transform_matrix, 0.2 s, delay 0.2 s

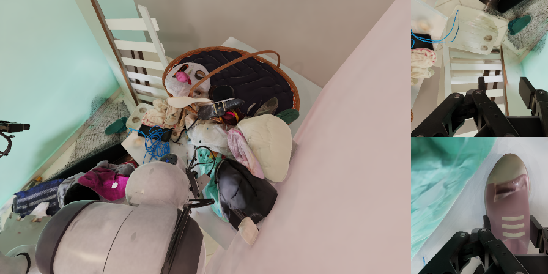R 280 -299 32, -7 -16 -99, -77 63 -5, 47. L 422 266 406, 47 -7 -88, 16 99 0, 45. Camera 96 -374 975, 44 0 -90, -1 -100 0
right matrix: -0.632 -0.772 -0.066 0.280 -0.757 0.634 -0.158 -0.299 0.164 -0.050 -0.985 0.032; gripper: 0.047
left matrix: -0.871 0.155 0.466 0.422 0.139 0.988 -0.070 0.266 -0.471 0.003 -0.882 0.406; gripper: 0.045

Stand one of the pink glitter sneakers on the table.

right matrix: -0.633 -0.771 -0.065 0.281 -0.757 0.635 -0.158 -0.299 0.163 -0.051 -0.985 0.031; gripper: 0.011
left matrix: -0.871 0.155 0.466 0.422 0.138 0.988 -0.070 0.266 -0.471 0.003 -0.882 0.406; gripper: 0.044
